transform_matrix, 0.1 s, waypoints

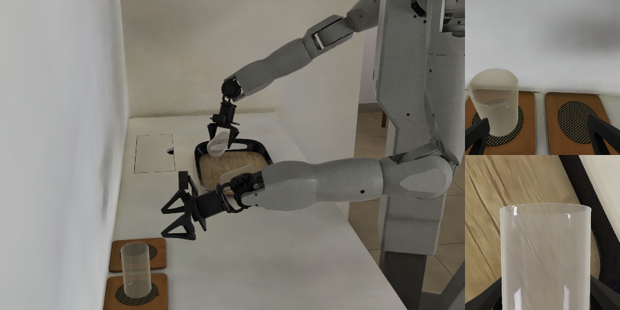R 652 -362 71, 14 38 -91, 99 -14 9, 65. L 632 413 164, 90 20 -39, 26 -96 13, 89. Base. Camera 271 1528 813, 16 -91 -38, -98 -17 0
right matrix: 0.098 0.985 0.140 0.652 0.912 -0.145 0.384 -0.362 0.399 0.090 -0.913 0.071; gripper: 0.065
left matrix: 0.345 0.263 0.901 0.632 0.218 -0.956 0.196 0.413 0.913 0.129 -0.387 0.164; gripper: 0.089
base: 0.000 0.000 0.000

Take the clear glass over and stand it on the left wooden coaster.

right matrix: 0.099 0.976 0.196 0.657 0.896 -0.173 0.409 -0.350 0.433 0.135 -0.891 0.089; gripper: 0.050
left matrix: 0.345 0.263 0.901 0.630 0.218 -0.956 0.196 0.401 0.913 0.129 -0.387 0.174; gripper: 0.090
base: -0.001 0.000 0.001
